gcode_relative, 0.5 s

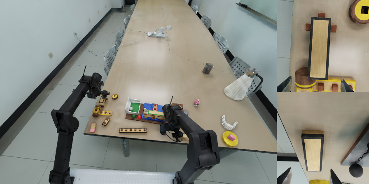R 279 -342 66, -3 -47 -88, 100 -8 1, 44. L 506 217 114, 26 1 -96, 0 -100 -1, 58. Camera -64 -69 820, 67 0 -74, 2 -100 2

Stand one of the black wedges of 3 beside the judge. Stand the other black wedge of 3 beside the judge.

T1 G91 G1 X-1.7 Y-11.7 Z-19.9 A-0.6 B0.1 C0.1 S43.2
T2 G91 G1 X7.9 Y-0.8 Z-23.5 A0.0 B0.0 C0.0 S58.7
